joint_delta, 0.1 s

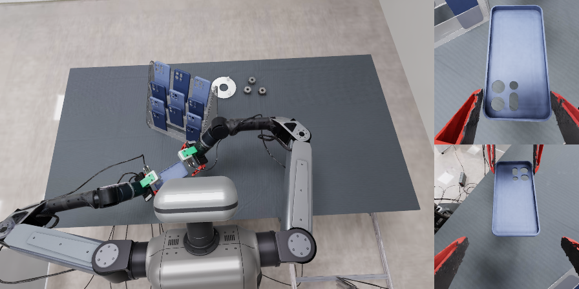R joints 33 161 -71 17 -52 -38, 323 69 192, -34 62 -70, 88 48 -1, 98. L joints -18 104 -22 41 52 -28, 257 200 162, 30 -54 -79, -88 -48 0, 71. Camera 79 -44 1141, 32 -2 -95, -8 -100 -1

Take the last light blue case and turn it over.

R496504498492502505495 L498498497491493515487
